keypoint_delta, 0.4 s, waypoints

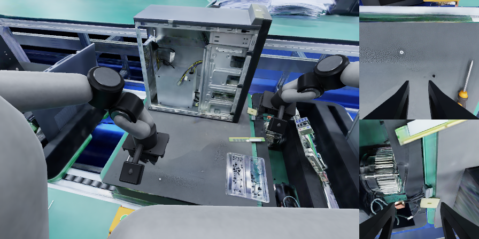R 315 441 468, -3 95 32, -94 -14 31, 53. L -82 432 275, -1 100 2, -98 -1 21, 22. Base. Camera 507, 0 70 71, 100 0 0

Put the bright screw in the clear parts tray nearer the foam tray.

R512522590488503492498502490 L518524491504501498495500499 B500500500
